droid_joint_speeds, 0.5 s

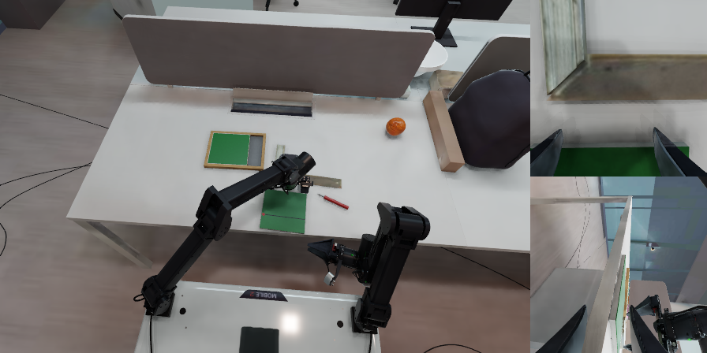R joints -6 122 8 73 -80 -134, 207 -154 8, 24 96 -12, 2 12 99, 40. L joints -45 144 132 -59 -16 -39, 428 -61 30, 38 -2 -92, -5 -100 0, 80. Camera -101 -7 934, 53 3 -85, 7 -100 1

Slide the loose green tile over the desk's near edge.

[0.00, 0.00, 0.00, 0.00, 0.00, 0.00, 0.53, -0.02, -0.09, -0.23, 0.13, -0.01, -0.02, 0.09]
